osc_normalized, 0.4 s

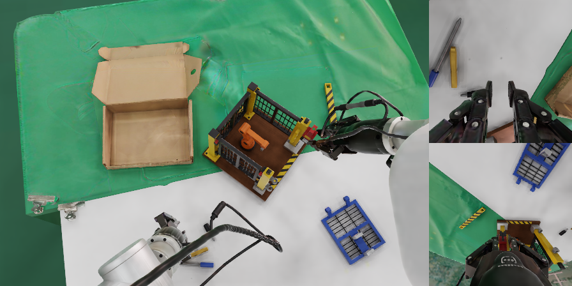R 419 -116 129, 35 34 -87, -69 72 0, 30. L 254 255 83, 29 -8 -95, 89 40 24, 22. Camera 148 184 988, 33 -5 -94, -15 -99 0

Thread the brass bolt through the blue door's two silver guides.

[-0.110, -0.037, 0.145, 0.042, 0.049, -0.024, 0.48, -0.224, -0.089, -0.145, 0.087, 0.276, -0.126, 0.63]
